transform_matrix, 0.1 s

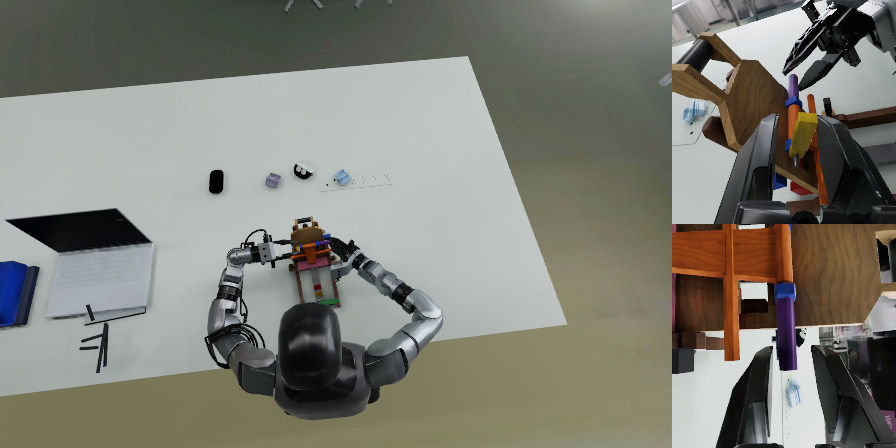R 360 -45 103, 69 67 -27, 38 -1 93, 24. L 338 68 142, 18 -95 -25, -95 -10 -31, 24. Camera 24 -35 1083, 38 -3 -93, -7 -100 0
right matrix: -0.621 0.378 0.687 0.360 0.739 -0.009 0.673 -0.045 0.261 0.926 -0.274 0.103; gripper: 0.024
left matrix: -0.265 -0.946 0.185 0.338 -0.290 -0.105 -0.951 0.068 0.920 -0.306 -0.246 0.142; gripper: 0.024

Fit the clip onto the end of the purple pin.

right matrix: -0.613 0.385 0.690 0.360 0.747 -0.003 0.665 -0.049 0.258 0.923 -0.286 0.100; gripper: 0.025
left matrix: -0.251 -0.950 0.186 0.339 -0.295 -0.109 -0.949 0.069 0.922 -0.293 -0.253 0.139; gripper: 0.025
